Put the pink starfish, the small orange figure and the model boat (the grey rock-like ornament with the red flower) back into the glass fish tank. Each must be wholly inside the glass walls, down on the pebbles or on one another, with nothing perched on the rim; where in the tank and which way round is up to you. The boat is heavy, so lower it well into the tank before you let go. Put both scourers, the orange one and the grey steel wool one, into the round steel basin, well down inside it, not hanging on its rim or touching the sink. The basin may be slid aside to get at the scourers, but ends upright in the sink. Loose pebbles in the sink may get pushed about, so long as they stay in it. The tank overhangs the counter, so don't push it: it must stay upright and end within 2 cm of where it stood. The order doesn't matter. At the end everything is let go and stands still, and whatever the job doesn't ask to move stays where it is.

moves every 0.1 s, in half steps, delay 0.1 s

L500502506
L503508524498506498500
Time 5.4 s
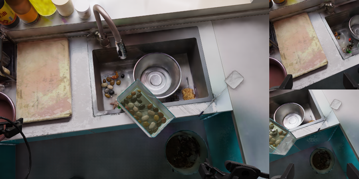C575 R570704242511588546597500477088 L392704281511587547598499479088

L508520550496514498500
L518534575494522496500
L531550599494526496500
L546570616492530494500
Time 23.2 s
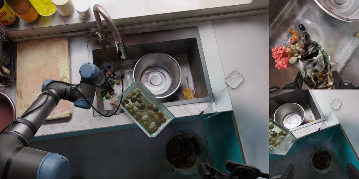C575 R570704242511588546597500477088 L463810336517598505570492429056

L502422502502478504490
L502380500504466502490
L502352492508458502490
L497332484508452502490
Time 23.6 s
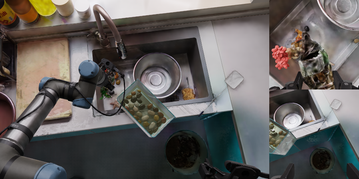C575 R570704242511588546597500477088 L463795336514599509580494441056

L497326476510450502490
L494326468510450500490
L492340462510454498490
L490360460510460498490
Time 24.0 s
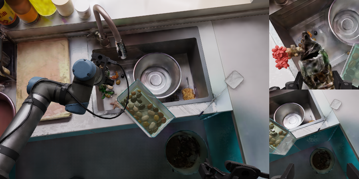C575 R570704242511588546597500477088 L463764332510598519595497468056

L490394466508468498490
L495432476506480500490
L497470488502490500490
L500492496
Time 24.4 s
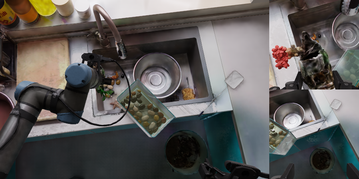C575 R570704242511588546597500477088 L461746326507597525599497486056

hold
hold
hold
L526498489498500500490
L588494458492500500490
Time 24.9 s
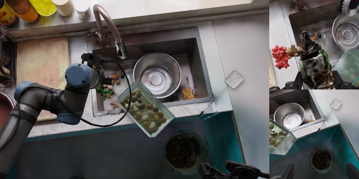C575 R570704242511588546597500477088 L462746326507597525599497486056

L664488414484498501490
L704486376480498503490
L692486367482496505490
L633492396488498505490
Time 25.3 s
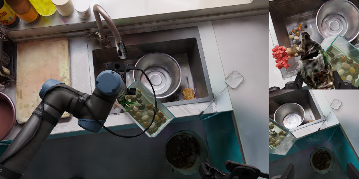C575 R570704242511588546597500477088 L494743307505599514599497488056

L562498449
L515502487
hold
hold
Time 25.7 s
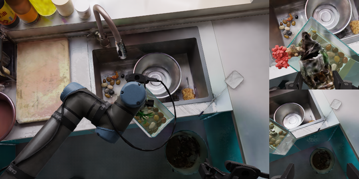C575 R570704242511588546597500477088 L502743300504599512599497489056

hold
L504522508
L517578521
L530646535500502500490
L534690534
L527684525500504498490
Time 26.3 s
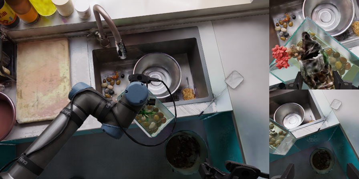C575 R570704242511588546597500477088 L506764305504599512599497488056

L517632511
L506564502
L500518500
hold
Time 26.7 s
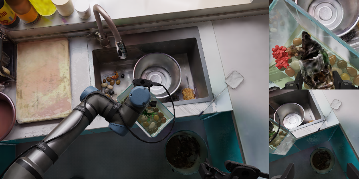C575 R570704242511588546597500477088 L508780307505599512599497487056

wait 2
L500508500
L500514500
L500520500
L500520500
L500518500
